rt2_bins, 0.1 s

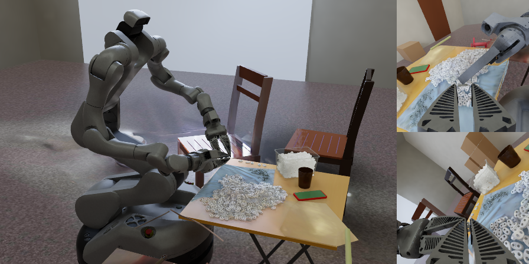R 403 45 108, 43 88 -20, 46 -40 -79, 7. L 387 75 107, 55 -65 -52, -82 -53 -21, 33. Base. Camera 883 -1600 854, -33 88 -34, 94 35 0

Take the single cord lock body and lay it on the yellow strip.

0 128 128 128 128 128 128 244 128 127 128 128 128 128 182 128 128 128
